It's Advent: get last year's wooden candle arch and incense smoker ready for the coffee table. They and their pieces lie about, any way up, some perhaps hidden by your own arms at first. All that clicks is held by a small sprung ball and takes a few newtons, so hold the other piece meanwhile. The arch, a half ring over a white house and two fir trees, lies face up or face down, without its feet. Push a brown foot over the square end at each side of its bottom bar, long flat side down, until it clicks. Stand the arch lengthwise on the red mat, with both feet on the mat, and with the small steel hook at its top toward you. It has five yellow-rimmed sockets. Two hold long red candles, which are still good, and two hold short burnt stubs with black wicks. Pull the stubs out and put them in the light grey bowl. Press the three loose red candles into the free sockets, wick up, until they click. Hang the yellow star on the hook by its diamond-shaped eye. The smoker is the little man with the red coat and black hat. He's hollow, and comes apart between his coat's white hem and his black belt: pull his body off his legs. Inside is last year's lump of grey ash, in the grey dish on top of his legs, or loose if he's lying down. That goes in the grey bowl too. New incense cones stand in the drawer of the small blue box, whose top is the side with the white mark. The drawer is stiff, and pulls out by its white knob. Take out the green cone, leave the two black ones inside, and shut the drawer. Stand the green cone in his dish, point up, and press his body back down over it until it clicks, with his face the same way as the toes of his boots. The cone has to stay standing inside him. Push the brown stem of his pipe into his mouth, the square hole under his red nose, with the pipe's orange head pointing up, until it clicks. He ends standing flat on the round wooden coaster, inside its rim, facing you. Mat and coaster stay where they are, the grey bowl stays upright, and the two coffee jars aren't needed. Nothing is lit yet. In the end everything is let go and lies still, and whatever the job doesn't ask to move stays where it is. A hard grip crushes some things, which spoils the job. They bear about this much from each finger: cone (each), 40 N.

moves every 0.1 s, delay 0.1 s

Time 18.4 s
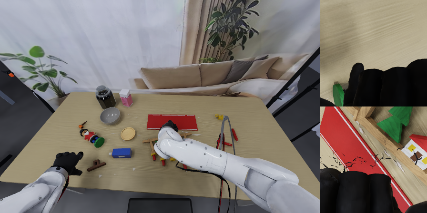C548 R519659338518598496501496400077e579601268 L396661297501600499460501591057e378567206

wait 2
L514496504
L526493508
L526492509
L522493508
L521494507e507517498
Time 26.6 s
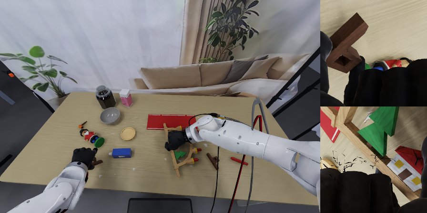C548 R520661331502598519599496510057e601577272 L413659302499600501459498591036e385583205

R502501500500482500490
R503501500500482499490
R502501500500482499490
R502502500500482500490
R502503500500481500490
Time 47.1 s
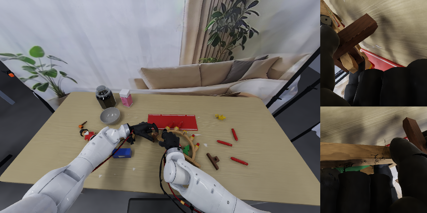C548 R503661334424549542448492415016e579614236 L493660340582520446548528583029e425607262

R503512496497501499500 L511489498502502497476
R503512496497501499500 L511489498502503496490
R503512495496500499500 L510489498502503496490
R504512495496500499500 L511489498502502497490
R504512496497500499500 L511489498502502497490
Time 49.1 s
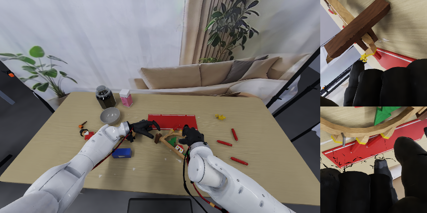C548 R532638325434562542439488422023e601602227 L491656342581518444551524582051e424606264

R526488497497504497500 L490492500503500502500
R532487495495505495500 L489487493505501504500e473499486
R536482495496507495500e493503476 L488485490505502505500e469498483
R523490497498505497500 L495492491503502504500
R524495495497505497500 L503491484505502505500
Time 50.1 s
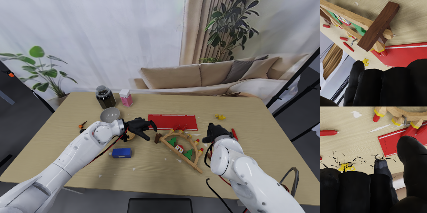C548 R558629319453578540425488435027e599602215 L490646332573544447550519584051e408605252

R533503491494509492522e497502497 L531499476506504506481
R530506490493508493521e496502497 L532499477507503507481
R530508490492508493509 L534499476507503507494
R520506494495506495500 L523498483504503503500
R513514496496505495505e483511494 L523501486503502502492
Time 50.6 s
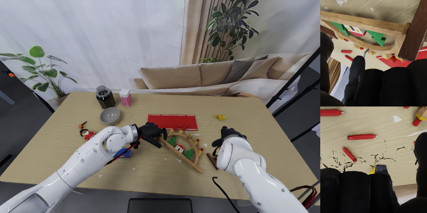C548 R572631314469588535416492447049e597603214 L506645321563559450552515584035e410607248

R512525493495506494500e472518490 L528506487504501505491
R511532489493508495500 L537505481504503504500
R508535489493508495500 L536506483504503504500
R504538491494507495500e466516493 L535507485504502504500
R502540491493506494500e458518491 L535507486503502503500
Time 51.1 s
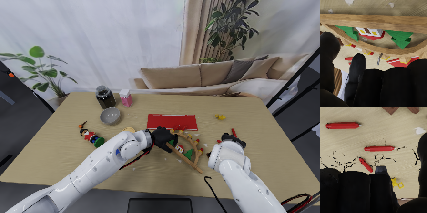C548 R576642311481593531411497455052e588608212 L519648316557568454552513584026e416610248

R501529492495505497500 L524504490
R502526494497503498500 L524505491502501502500
R504527496497503497500e474507493 L526508492503501504500
R503529494496503497500e467508492 L529506488502502503500
R502524494497504499500 L522506492502501502500
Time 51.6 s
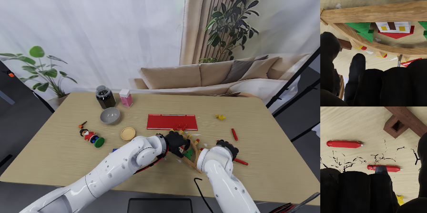C548 R576656309489596525408499460052e574614209 L532651311553573456553512584026e424613249

R504515496498502499500 L514504495
R504507498e479502494 L510506496501500501500
R504503499e473503493 L508508497
R504504496 L508508496500501501500
R505503497 L506508497
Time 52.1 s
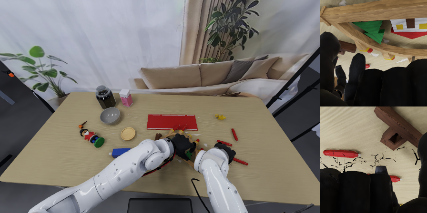C548 R576660308489597524408499462052e563615207 L538654309551575458553511584026e429614250

R504502498e486500497 L506506497
R503502498e482501496 L506506497501500501500
R502503497 L506506497
R502501499 L505506496
L503504497
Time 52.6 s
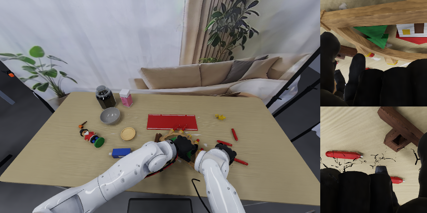C548 R577661307490597524407499463052e559616206 L541657309550576458553511584026e431614250

Re488500498 L502502498
Re489500499 L502501499
L501501499
hold
hold
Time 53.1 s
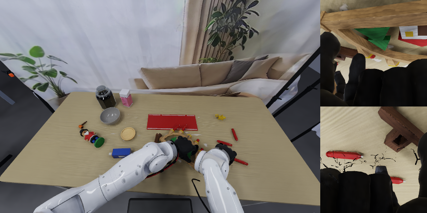C548 R577661307490597523407499463052e557616206 L541658308550576458554511584026e432614250

L504493493500506500500
L508485487500512499500
L506490492501508499500
L500501498
L498507498500502500500
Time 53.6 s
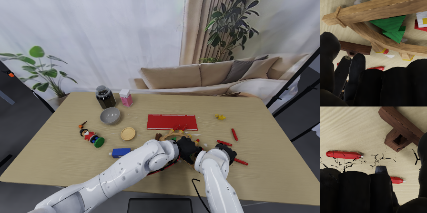C548 R577661307490597523407499463052e557616206 L543655305546576454562510578026e432614252

L498509498
L498508499
L499504500
hold
hold
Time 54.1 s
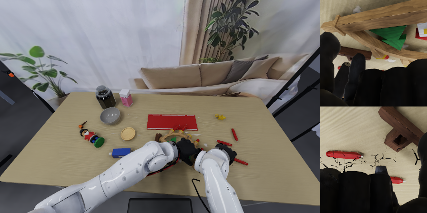C548 R577661307490597523407499463052e557616206 L543658304545576453563510577026e431614252

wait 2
R500511500 L498510499
R500522500 L497521499
R501524498 L496524498
R501520498e486500500 L497521498
R501513499e482500500 L499513499
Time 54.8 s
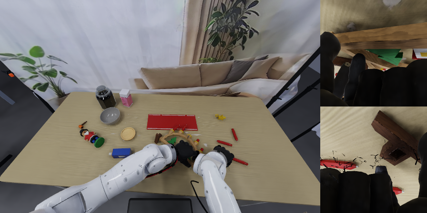C548 R577668307490597524407500462052e556616206 L542665304545576453563510577026e432614251

R499510498 L499509498
R500505500500501500460 L501504499500500500476
R500503500500501500460 L501503499500501500476
R500501501501501500470 L501501499500500500490
R500500501500500500470e490499500 L500501499500500501490
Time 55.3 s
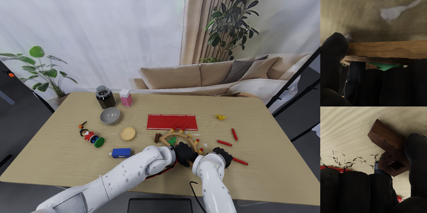C548 R577672307491597524407500463036e552616206 L541668304545576453563510577015e432614251

R500501500500500500470e489499500 L500501499500500501490
hold
R500489500 L500490500494500499490
R500478500 L500479500488500497490
R499470502 L500472503487500496490
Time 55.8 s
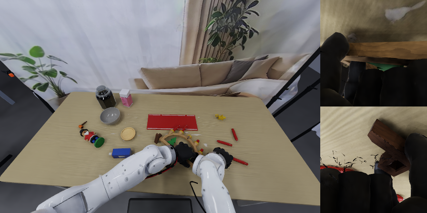C548 R577669307491597523407500464036e550615205 L541666303545572448563515576015e432614252

R499469501 L500468505488500495491
R500481501 L501479505494500497491
R500493502 L501491505
L502495502
L501496502
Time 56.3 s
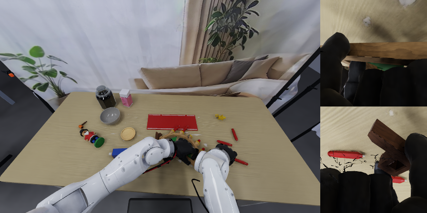C548 R577661307491597524407500463036e549615205 L541659303547563438564523573014e433613253

L501496502
L501497502
L501497502
L501498501
hold
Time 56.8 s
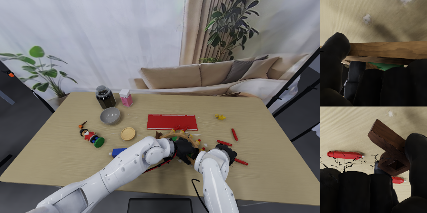C548 R577661307491597524407500463036e549615204 L541658303548563439564523573014e433613253

hold
hold
R499499499505498506490 L504500506500496500491
R498499497510496511490 L507500512500493500491
R501498492512496511490 L508501514499492500491
R501499492512496512490 L508503513499491500491
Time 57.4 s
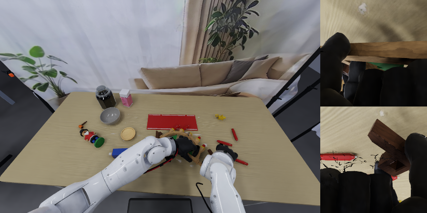C548 R575660307479592533409494459036e551613199 L543657307552563442559522577014e435614253

R502500492511496512490 L508502513500491500491
R503499492511497511490 L508502512500492500491
R502500492511497511490 L504502507500495500491
R501500492511497512490 L501503501
R501501492511496512490 L499503499
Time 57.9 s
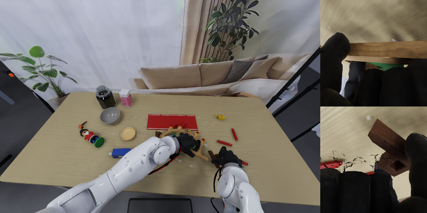C548 R574659305455574550415483449036e552607187 L547657313559563449549522584014e439614253

R501502492511496512490 L499502500
R501503491510497512490 L499502500
R501503492510497512490 L499502499
R501503492511496512490 L500502499
R501504492511496512490
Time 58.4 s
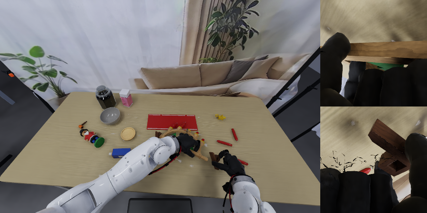C548 R572658303436549559425477438036e552603182 L547657313559563449549522584014e439614253

R501504492510496512490
R500504493510496512490
R501504493511496512490
R500504494511496512490
R500504495510496512490
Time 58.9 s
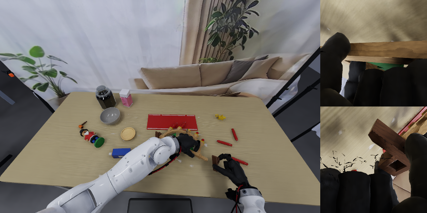C548 R571657300422516561437476426036e556603182 L547657313559563449549522584014e439614253

R499503495511496513490
R499503496511497512490
R497505496510497511490
R494504500506497508490e513504508
R494505503502498504490e510502504
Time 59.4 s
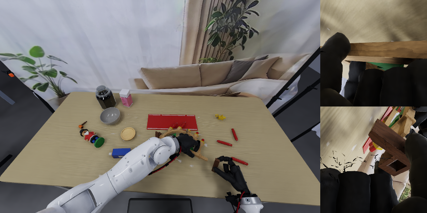C548 R570657298418490557446479419036e560606186 L547657313559563449549522584014e439614253

R492502503
R492502503501499502490
R493502503502500502490
R494502503502500502490
R496502501e505500501
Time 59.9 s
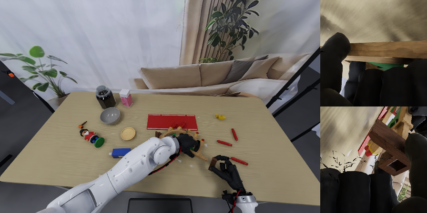C548 R567658300418485555448480417036e562607188 L547657313559563449549522584014e439614253

Re506499499
R499501499
hold
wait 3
R497501501
R494502503
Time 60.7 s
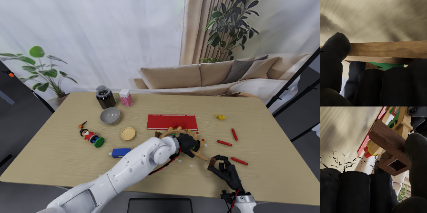C548 R566658300418484555448480417036e563607188 L547657313559563449549522584014e439614253

R494501504500501500490
R494501504
R494500504
R495499504e505500500
R495499505e506499500
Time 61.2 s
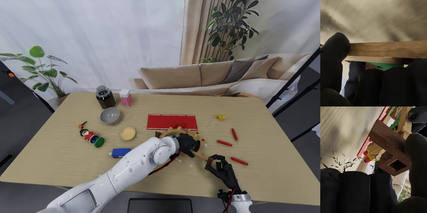C548 R563659302419484556447479417036e561607189 L547657313559563449549522584014e439614253

R493500504
R494500503
R494500504
R494500505
R495500504
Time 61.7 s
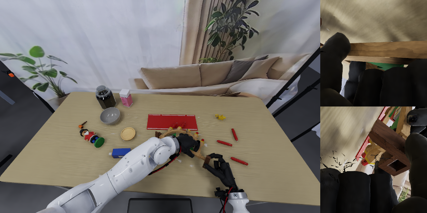C548 R561659303418484555448479417036e562608189 L547658313559563449549522584014e439614253

R494500504
R493500505e503500501
R494500504e504500501
R494500504
R493501504
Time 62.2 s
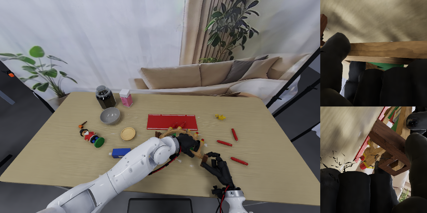C548 R558660305418484556448479417036e562608190 L547658313559563449549522584014e439614253

R493501504
R494500504
R494501504
R495501504
R494500504
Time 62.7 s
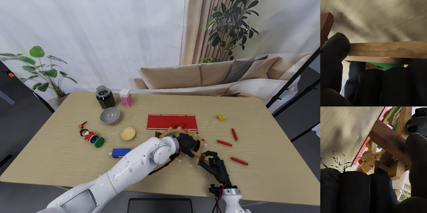C548 R556660306418484556448480417036e561609191 L546658313559563449549522584014e439614253

R492500505
R492500505e503501502
R500500500 L502499498
R500500500500500500490 L503499496
L503499496
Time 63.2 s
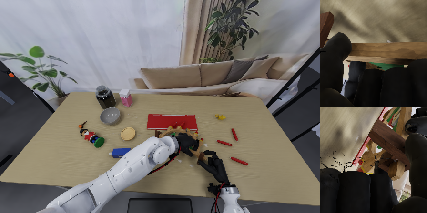C548 R555660307419484556447479418036e562609191 L546658314559563450548522585013e439614253

L502499497
L502499497
L502499497
R499500501500500500521 L502499497
R499500501500500500521 L502499497
R499500501500500500516 L502499497
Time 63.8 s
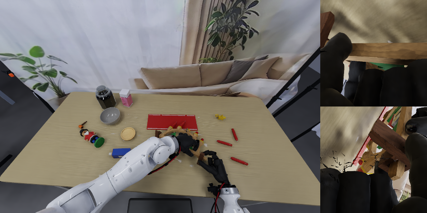C548 R555660307419484556447479418041e562609191 L546658313559563450549522585013e439614253

hold
L499501502
L499501501
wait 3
R505500498493497502500
R509500495485495504500
R511498494483493504500
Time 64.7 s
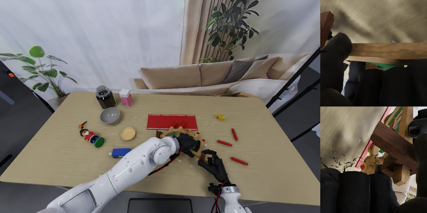C548 R555661307418486555450471418048e564608190 L547657313559563449549522584013e439614253

R511497495483494504500
R510497497483494503500
R509496499483494504500
R508496501484494504500
R507496502484494504500
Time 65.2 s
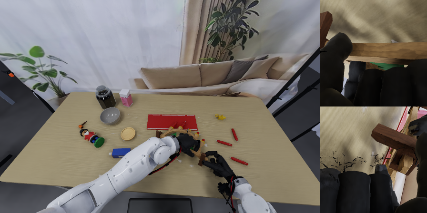C548 R558661305412496548464441428049e575604188 L547657313559563450549522584012e439614253

R507495504484494504500
R508495505484494503500
R508494507484495503500
R508494508484495503500 L500501498
R504495505484493504500
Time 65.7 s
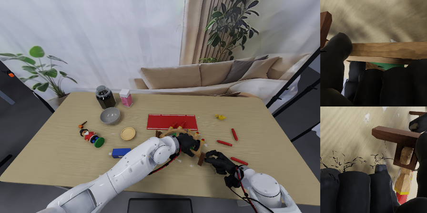C548 R560660305407502538477418448049e586603195 L547657313559563450549522585012e439614253

R502498503483493505500
R502499503483494504500
R502499504483494504500
R501499504483493505500
R500499504483493505500
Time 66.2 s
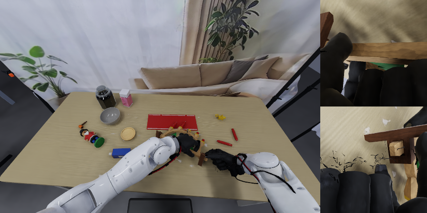C548 R560659306403503524491403477049e598602212 L547657313559563449549522584012e439614253

R499499504483494504500
R499500504482494504500
R497500503483494505500
R495500504484494504500
R496501503489496502500
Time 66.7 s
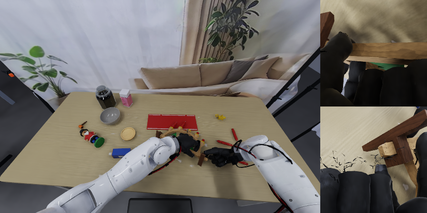C548 R558658307401500512500400508049e603600229 L547657313559563449549522584012e439614253

R497500503492497502500
R496501501490497502500
R495501502489497502500
R496500502492497502500
R498500501497499501460e503494510
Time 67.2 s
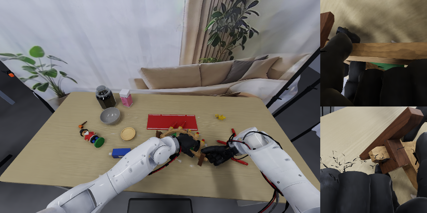C548 R555658308400498506503403523049e603599239 L547657313559563449549522584012e439614253

R500501501499500500460e504495503
R503502499500500499477
R502501500500500500482
R502501500500500500482
R502501500500500500482
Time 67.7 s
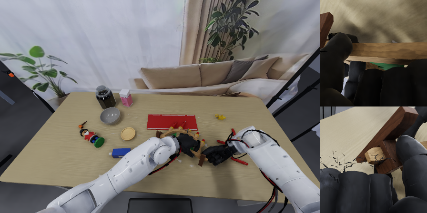C548 R555658308400497506504403524024e603598241 L547657313559563449549522584012e439614253

hold
hold
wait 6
L500500500500500500516
L501500499500500500516
L501500499500500500509
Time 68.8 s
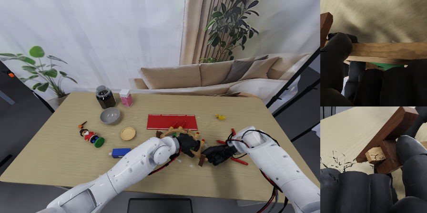C548 R555658308400498506504403524024e603598241 L547657313559563449549522584015e439614253

hold
L501485503
L502470506
L502466506505502502500
Re505495501 L501472503508503506500
